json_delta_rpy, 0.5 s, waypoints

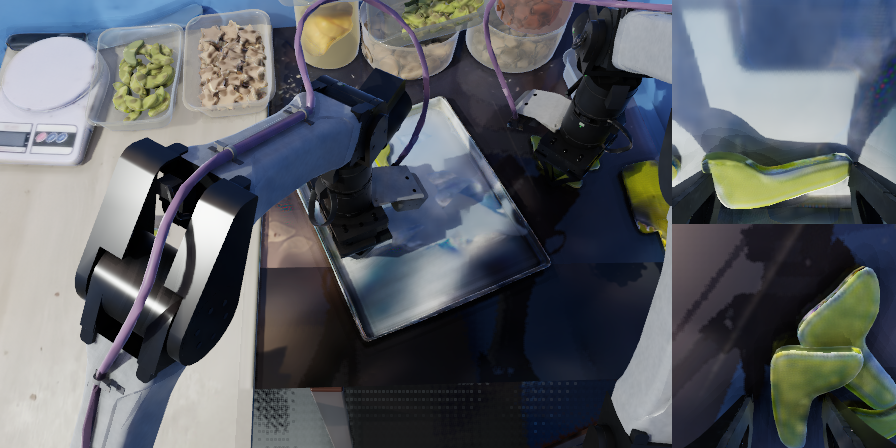R 388 -347 0, 0 0 -100, 62 -79 -1, 35. L 345 -41 3, 0 1 -100, -97 -24 0, 65. Camera -3 -3 688, 47 -3 -88, -15 -99 -5

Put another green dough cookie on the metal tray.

{"right": {"position": {"x": 0.0, "y": 0.0, "z": -1.3}, "rotation": {"roll": 0.1, "pitch": 0.2, "yaw": 0.3}, "grip": 0.06}, "left": {"position": {"x": -2.4, "y": 2.2, "z": -2.7}, "rotation": {"roll": 0.3, "pitch": 0.5, "yaw": -0.2}, "grip": 0.90}}
